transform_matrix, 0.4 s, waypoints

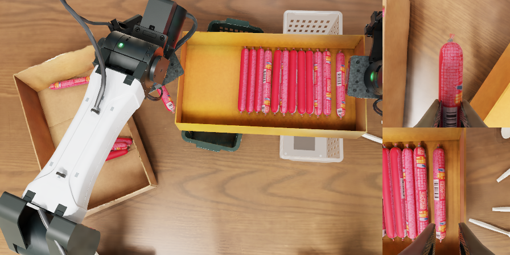R 386 -255 198, 34 -1 -94, -6 -100 -1, 21. L 407 140 191, 32 15 -94, 47 -88 1, 16. Camera 144 -3 875, 21 9 -97, 2 -100 -9
right matrix: 0.940 -0.064 0.336 0.386 -0.064 -0.998 -0.010 -0.255 0.336 -0.012 -0.942 0.198; gripper: 0.021
left matrix: 0.823 0.472 0.315 0.407 0.447 -0.881 0.154 0.140 0.351 0.014 -0.936 0.191; gripper: 0.016

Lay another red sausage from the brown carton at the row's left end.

right matrix: 0.940 -0.064 0.337 0.387 -0.064 -0.998 -0.010 -0.255 0.336 -0.012 -0.942 0.198; gripper: 0.020
left matrix: 0.942 0.008 0.337 0.404 0.007 -1.000 0.005 0.045 0.337 -0.003 -0.942 0.200; gripper: 0.009
